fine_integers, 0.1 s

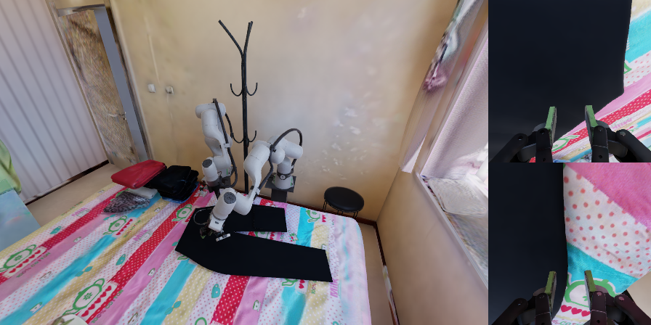R 399 -120 62, -18 10 -98, -83 -55 9, 42. L 743 -50 79, 6 -46 -89, 85 -44 29, 42. Camera 1459 438 1041, -82 -28 -49, -32 95 -1
39935,-11950,6186,-27440,14858,3188,4206,74348,-4957,7924,23290,13300,-2465,4160

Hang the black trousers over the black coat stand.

39734,-11807,4105,-27417,14920,3246,4227,74348,-4957,7924,23283,13302,-2456,4227
